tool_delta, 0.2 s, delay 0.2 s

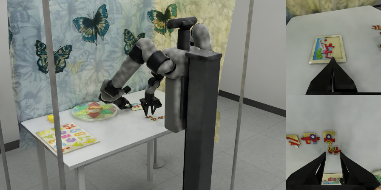R 38 793 1856, -1 100 0, -88 -1 -47, 40. L -78 802 1982, 72 55 42, 46 6 -88, 0. Camera 818, 0 34 94, 100 0 0

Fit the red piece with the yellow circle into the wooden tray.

R501501502500500499501 L480514505498497495500
